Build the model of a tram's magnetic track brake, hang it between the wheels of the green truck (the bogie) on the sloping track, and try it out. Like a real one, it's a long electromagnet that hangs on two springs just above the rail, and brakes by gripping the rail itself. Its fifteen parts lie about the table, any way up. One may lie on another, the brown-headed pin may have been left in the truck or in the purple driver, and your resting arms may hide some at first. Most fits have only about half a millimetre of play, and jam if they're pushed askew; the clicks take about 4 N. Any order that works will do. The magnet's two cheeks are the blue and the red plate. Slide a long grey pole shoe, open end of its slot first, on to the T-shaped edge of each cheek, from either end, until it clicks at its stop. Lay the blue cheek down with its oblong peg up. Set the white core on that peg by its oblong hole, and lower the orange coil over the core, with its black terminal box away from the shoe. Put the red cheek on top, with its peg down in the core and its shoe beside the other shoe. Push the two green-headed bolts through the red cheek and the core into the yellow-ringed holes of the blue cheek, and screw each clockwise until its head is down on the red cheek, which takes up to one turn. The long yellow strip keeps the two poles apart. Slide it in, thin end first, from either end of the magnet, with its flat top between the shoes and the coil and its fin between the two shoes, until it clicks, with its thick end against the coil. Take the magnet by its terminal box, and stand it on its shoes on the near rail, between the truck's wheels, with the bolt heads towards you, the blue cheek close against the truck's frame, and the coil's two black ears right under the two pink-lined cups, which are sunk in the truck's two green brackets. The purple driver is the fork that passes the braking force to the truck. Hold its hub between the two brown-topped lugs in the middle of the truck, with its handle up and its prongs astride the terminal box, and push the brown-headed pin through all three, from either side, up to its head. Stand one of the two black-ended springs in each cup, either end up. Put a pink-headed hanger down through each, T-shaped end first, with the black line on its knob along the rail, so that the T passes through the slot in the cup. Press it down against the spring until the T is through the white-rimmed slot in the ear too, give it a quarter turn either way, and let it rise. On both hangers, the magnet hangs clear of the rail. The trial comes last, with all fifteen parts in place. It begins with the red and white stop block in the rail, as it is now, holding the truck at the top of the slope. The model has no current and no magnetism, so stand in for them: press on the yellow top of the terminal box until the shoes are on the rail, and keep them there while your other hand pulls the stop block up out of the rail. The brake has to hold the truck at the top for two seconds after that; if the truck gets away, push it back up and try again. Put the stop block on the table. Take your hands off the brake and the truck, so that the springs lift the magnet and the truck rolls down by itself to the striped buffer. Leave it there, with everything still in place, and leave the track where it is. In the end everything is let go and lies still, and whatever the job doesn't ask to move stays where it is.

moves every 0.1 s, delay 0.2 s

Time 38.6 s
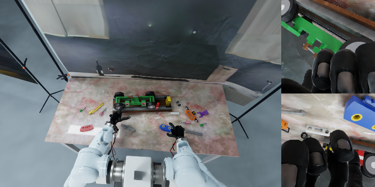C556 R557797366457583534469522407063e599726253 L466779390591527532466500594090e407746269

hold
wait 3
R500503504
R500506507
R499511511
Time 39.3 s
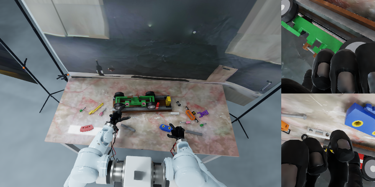C556 R558799366458584534470522407063e599726254 L466779390591527532466500594090e407746269

R498515514
R497518513
R497519510
R497517505
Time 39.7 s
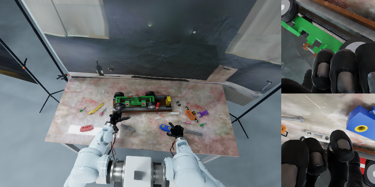C556 R558803370458584534470522407063e596731257 L466779390591527532466500594090e407746269

R497514503
R498509502
R499505501
hold
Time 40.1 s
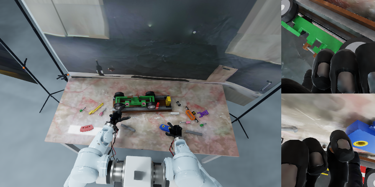C556 R557810373458584534470522407063e593735260 L466779390591527532466500594090e407746269

hold
R499499500500499499460
R499499500500499499460
R501501499499500500460
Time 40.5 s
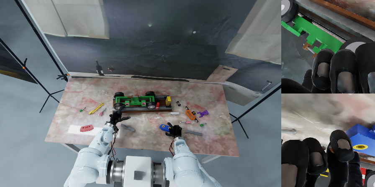C556 R556810373458584534470523407054e592736260 L466779390591527532466500594090e407746269

R501501499499500500460
R501501499500500500460
R501497499
R500493499
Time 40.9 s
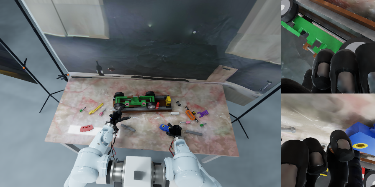C556 R556810373458584534471523407046e593735260 L466779390591527532466500594090e407746269

R501483501
R501475501
R501478501
R500484500
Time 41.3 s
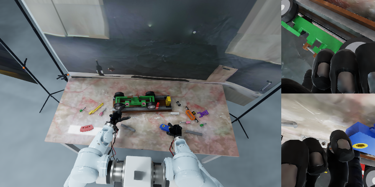C556 R556806373458585533471522407046e594734259 L466779390591527532466500594090e407746269

R500492500
R500497500
R501499500
hold
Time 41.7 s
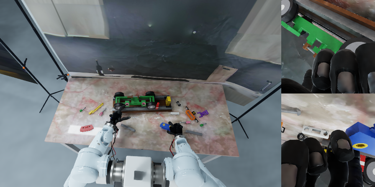C556 R556801373458584534471523407046e596731258 L466779390591527532466500594090e407746269

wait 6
R493494502500499506490 L500491500
R486489504501498511490 L500482500
R476480508503496518490 L501469501501502499474
R469475511503495523490 L503461501501503498474
R466470513503495526490 L512457503501510495492
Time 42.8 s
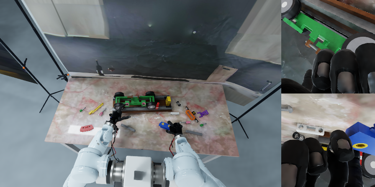C556 R552797374447578533470520407046e596732259 L466774390591526532467501594082e406745269

R464469513503495528490 L521458504501517492500
R463469514504495528490 L523461508503521490500
R463470514504495529490 L525467509503522489500
R461470513504495529490 L521476509502518491500
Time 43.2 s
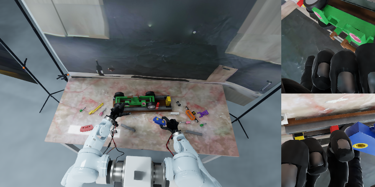C556 R537785379419549531471513405046e591737261 L473758391598516514485503599063e403744275

R462470512503495528490 L518480508501515493500
R461470512503494529490 L514486506501511495500
R460470513504494529490 L510489505501508496500
R460471513503494529490 L505495502500504498500
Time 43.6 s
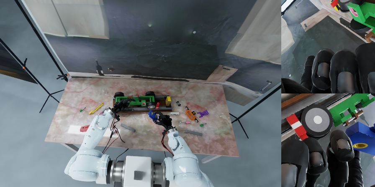C556 R523773383405514527473507404046e583744266 L481748393599504490510502600063e403745288

R460471513503494529490 L501499501
R465476510503495524490
R470480509502496520490
R479486507501497514490
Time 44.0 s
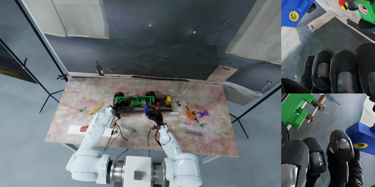C556 R506759389407466517481503402045e568751277 L484746394599501484516501599063e404745292

R484489504501497510490
R492495502501499505490
R496499500
hold
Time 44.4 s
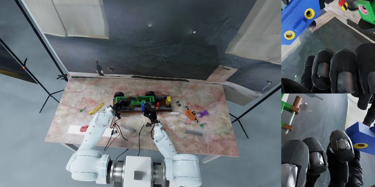C556 R498753392415449513484501401045e559753283 L484746394599501484516501599063e404745292

hold
hold
L505500500
L509501499
L515500498
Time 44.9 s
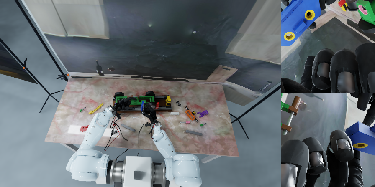C556 R498753392415448513484502401045e559753283 L484746394599501484516501599063e404745292

L518499498
L513498498
L510498499
L510499499
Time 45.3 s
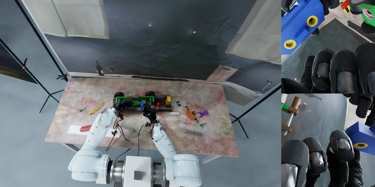C556 R498753392415448513484502401045e558753283 L489747393599501484516501599063e407746292

L511499498
L509498499
L508498500
L507498500
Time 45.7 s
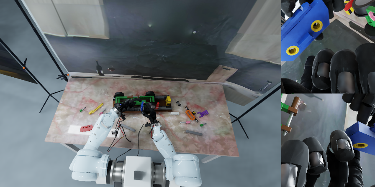C556 R498753392415448513484502401045e558753283 L493747392599501484516501599063e408747292

L507498499
L505498500
L504499500
L503499500
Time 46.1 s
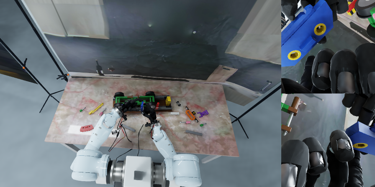C556 R498753392415448513484502401045e558753283 L496747391599501484516501599063e410748292

hold
hold
L500499501500499500460
L500499501500499500460
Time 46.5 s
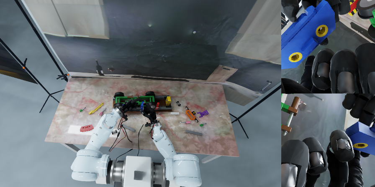C556 R498753392415448513484502401045e558753283 L497747391599501484516501599063e410748293

L500500500500500500460
L500500500500500500460
L500500500500500500460
hold
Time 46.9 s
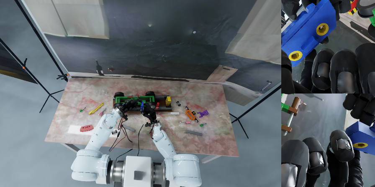C556 R498753392415448513484502401045e558753283 L497746392599501484516501599045e410748292

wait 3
R500499501500500500522
R500499501500500500522
R500500500500500500517
hold
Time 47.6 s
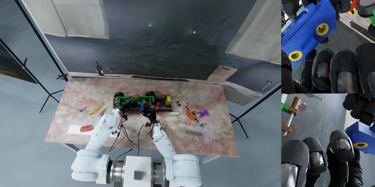C556 R498753392415448513484502401052e558753283 L497746392599501484516501599045e410748292

hold
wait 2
R505504499
R510507499
R516510499
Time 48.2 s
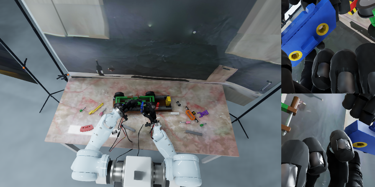C556 R498753392415448513484502401062e558753283 L497746392599501484516501599045e410748292

R516511499
R515510499
R512508499
R510506499
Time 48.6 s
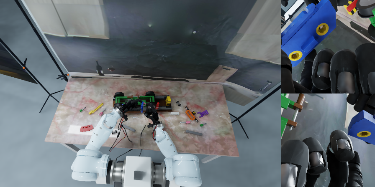C556 R503756391416448513484502401062e561753283 L497746392599501484516501599045e410748292

R506504500
R505504500
R506504499
R508504500
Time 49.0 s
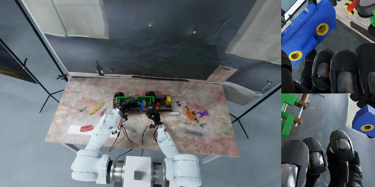C556 R506758391415448513484502401062e562753283 L497746392599501484516501599045e410748292

R508505500
R506504500
R504502500e507498503
R502500501e506498503
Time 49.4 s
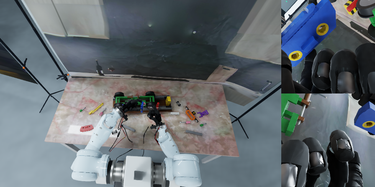C556 R508760390415448513484502401062e563753283 L497746392599501484516501599045e410748292

hold
hold
hold
hold
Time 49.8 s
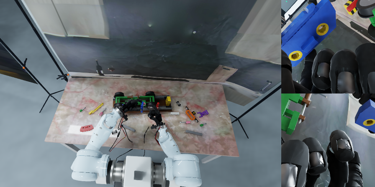C556 R509760390415448513484502401062e565752283 L497746392599501484516501599045e410748292

R510497497 L502506498502501505490
R519493495 L504513496503502510490
R533488491 L507520493504502516490
R541484488 L509525492505503521490
R548482487 L512528489505504524490
R550480486 L512530489506504525490
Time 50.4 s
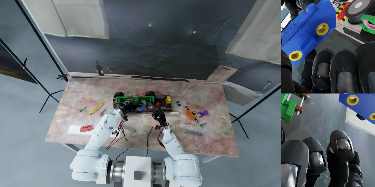C556 R519756388416448513484501401062e572750279 L499754390596520483518499598045e408747294

R551480485 L514530488506504525490
R550480484 L514530488506504526490
R542483486 L514529488506504526490
R535486489 L514530488506504525490
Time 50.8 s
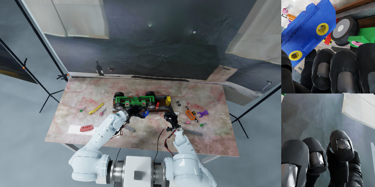C556 R538750382416448513484501401062e586743273 L502766386584552482523498597045e407746297

R525490492 L516530487506505525490
R518492494e505493491 L517530487506505525490
R511502500500499494470e500499496 L517531488506504525490
R509511506500500489470 L516532487506504525490
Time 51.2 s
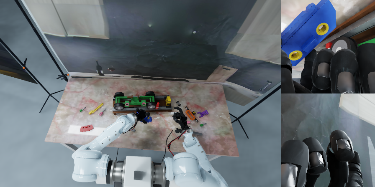C556 R553744377415448513484501401062e596734269 L507781381552584486530498595045e411745304

R512521513499499482490 L517533487505505525490
R514526517499498477500 L517534487505504526490
R518529520499499473500 L513534490504503519490
R518531521499499471500 L511533492503503512490
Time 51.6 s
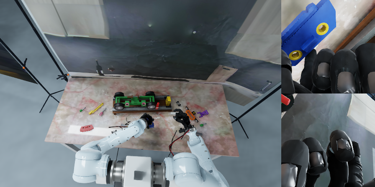C556 R557750380406467511487503401032e598733270 L512795377515599493535501594045e421747311

R519532522499499471500 L503527498502501507490
R518531522499499471500 L502519498
R517531521498498471500 L499511500
R517531521498498471500 L500507499
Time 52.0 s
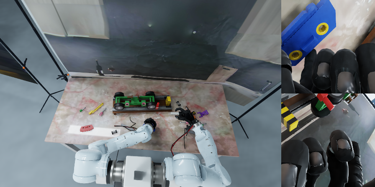C556 R564764388401509509491504400032e601731278 L515806374499600497537503593045e430748313

R516531522499498471500 L501503500
R515530521499498472500 L501502500
R515530521499498472500
R515531521498498472500
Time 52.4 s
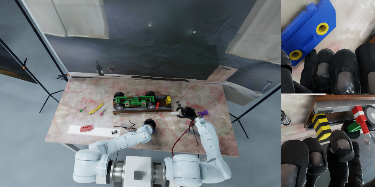C556 R571779396414551505496503400032e602729286 L515809374499600497537503593045e430748312

R512526518499498476500 L501500500500500499520
R509521515499498480500 L501500500500500499520
R506516511499499486500 L500501500500499500515
R503511508500499491500
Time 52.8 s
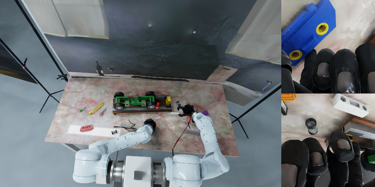C556 R577791404440580501500501400032e601728293 L515809374499600497537503593052e430748312

R502506503500499495500
hold
hold
hold
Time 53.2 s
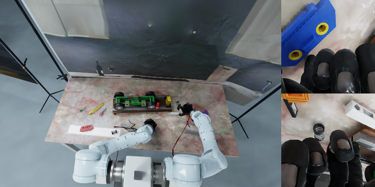C556 R579795406450586499501500400032e600729296 L515809374499600497537503593061e430748312

R501505503
R502509505
R501516507
R502520509
R500523507
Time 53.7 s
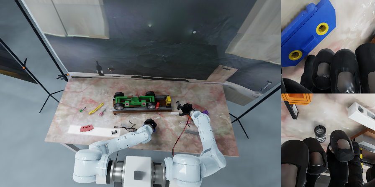C556 R579798408450587500501500400032e599729299 L515809374499600497537503593061e430748312

R499523505
R497519501
R497515500
R498509500
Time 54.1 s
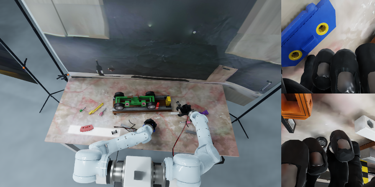C556 R579807410450587500501500400032e594732305 L515809374499600497537503593061e430748312

R498505500
R499502500
hold
R499500499500500501467
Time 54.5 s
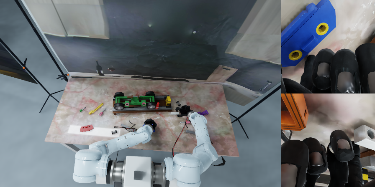C556 R579810410450587500501500400032e592732307 L515809374499600497537503593061e430748312

R498500500500500501467
R499501499500500500492
R500501499500500500492
R500501499499500500492
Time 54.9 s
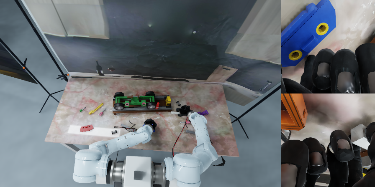C556 R578810410450586500501500400011e591732307 L515809374499600497537503593061e430748312

R500497499
R500493499
R500483500
R500476500
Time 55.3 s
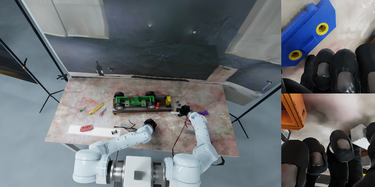C556 R578809410450587499501499400011e592732306 L515809374499600497537503593061e430748312

R499478501
R499484501
R499492500
R500497500
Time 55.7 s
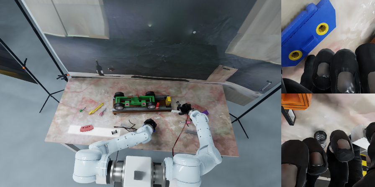C556 R578801410450587499501499400011e596731303 L515809374499600497537503593061e430748312

hold
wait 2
R492496497498500501492 L500489500
R484493493495499502492 L500478501
R471487489492498504492 L498461503503502496473
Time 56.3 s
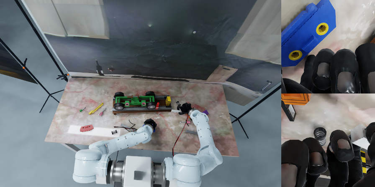C556 R578800410450587499501499400011e596730302 L515809374499600497537503593061e430748312

R464484486489499505492 L494452503505503494473
R457481484488499505492 L482449503510504489491
R455480483487498505492 L475448503514505483500
R454479483487498505492 L465451502515505482500
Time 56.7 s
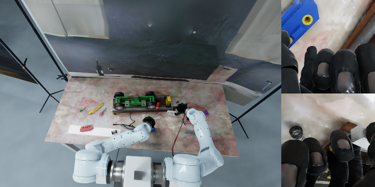C556 R566795405444582486502484401011e597731300 L512794375505600502539497592034e422746311

R454479484487498506492 L465451501516505481500
R453479484488498506492 L464452501516505481500
R454479484487498505492 L463453501516506481500
R453479483487498506492 L467460502514505485500
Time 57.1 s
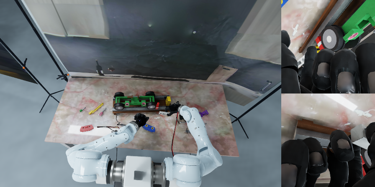C556 R547787398438572469505464407011e595732301 L500774376534592521540466585034e398739302

R453479484487499506492 L472468501511503488500
R453481482487498505492 L482476500508502491500
R453480482487498506492 L487483500506502494500
R454480483487499506492 L495490499503502496500
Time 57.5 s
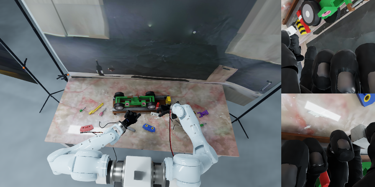C556 R528779391433558455510447416011e591734305 L488759378554577533534444575034e383727293

R455481483487498505492 L499497500
R460483485488498505492
R467486488490499504492 L502498499
R477491492494499503492 L502497499
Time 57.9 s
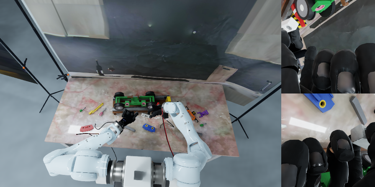C556 R512773385429544445516434427011e585736310 L485756378558574535533440573034e380724292

R483493494496499502492 L502497499
R492497497 L502497499
R497499499 L502498498
L502498498
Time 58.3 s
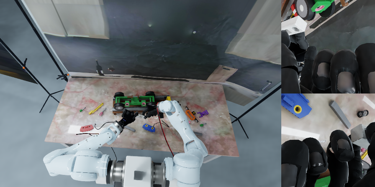C556 R501768381428534440520427435011e580737313 L485756378558574535533440573034e380724292

L502498499
L502498499
L502498499
L502498499
L502498499
L501498499
hold
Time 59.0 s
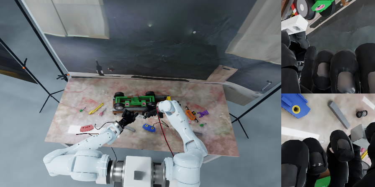C556 R500768381428534439520427435010e580737313 L485756378558573535533439572034e380724291

hold
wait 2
L502504501
L505507503501500500500
L508512505
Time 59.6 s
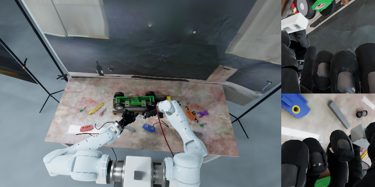C556 R500768381428534439520427435010e580737313 L486756378558573535533439572034e381725292

L510514506501500498500
L507510504
L505509503
L506508504
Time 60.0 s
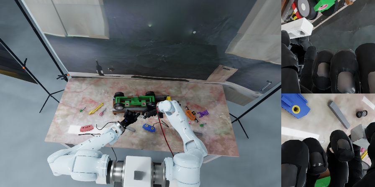C556 R500768381428534439520427435010e580737313 L489760379559572536532438571034e384729292

L506508504
L505506503
L504506503
L505506503
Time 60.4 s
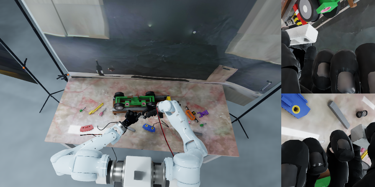C556 R500768381428534439520427435010e580737313 L491763381560572536532438571034e386731293

L505506503
L504504502
L502503502
L501502501
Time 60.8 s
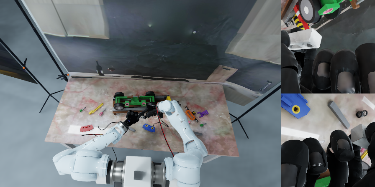C556 R500768381428534439520427435010e580737313 L492765382560572536532438571034e388733294

hold
L501500500501500500465
L501500500501500500465
L500501501500500500486
